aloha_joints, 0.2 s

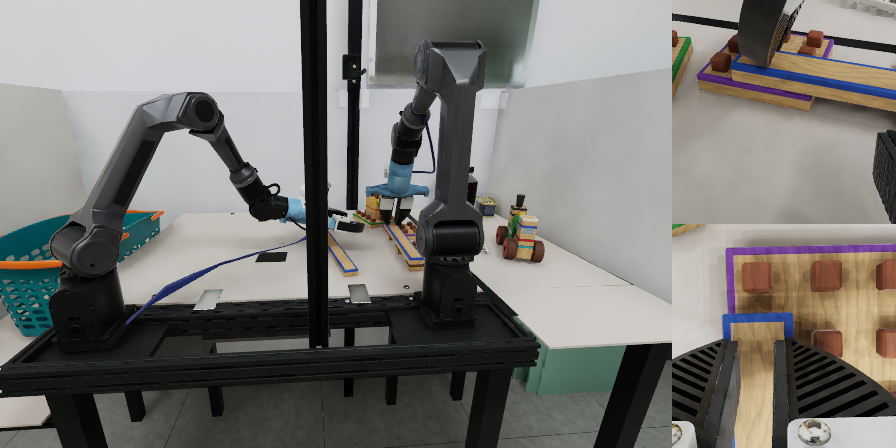R joints -1 96 -56 1 34 0, 370 -290 48, 35 0 -94, -3 -100 -1, 14. L joints -43 126 -64 44 -48 -23, 330 -167 58, 27 -92 -28, -96 -28 1, 95. Camera -494 -54 318, 95 -8 -31, -9 -100 0
[-0.756, 2.204, -1.115, 0.763, -0.843, -0.400, 0.99, -0.025, 1.676, -0.979, 0.017, 0.591, 0.001, 0.15]

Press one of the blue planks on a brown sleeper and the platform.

[-0.756, 2.204, -1.115, 0.763, -0.843, -0.400, 1.00, -0.028, 1.668, -0.966, 0.008, 0.579, -0.001, 0.15]
